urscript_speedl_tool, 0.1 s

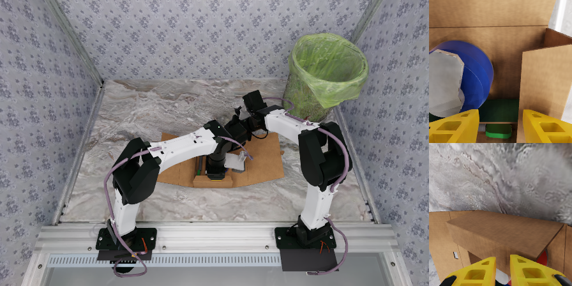R 44 777 490, -65 75 14, 73 67 -13, 10. L 2 788 339, -2 100 0, -2 0 -100, 35. Camera 853, -1 87 50, 100 1 0

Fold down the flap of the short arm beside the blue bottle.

speedl(in_tool([0.000, 0.000, 0.000, 0.00, 0.00, 0.00]), a=5) # right
rq_move(227) # right
speedl(in_tool([0.000, 0.000, 0.000, 0.00, 0.00, 0.00]), a=5) # left
rq_move(163) # left
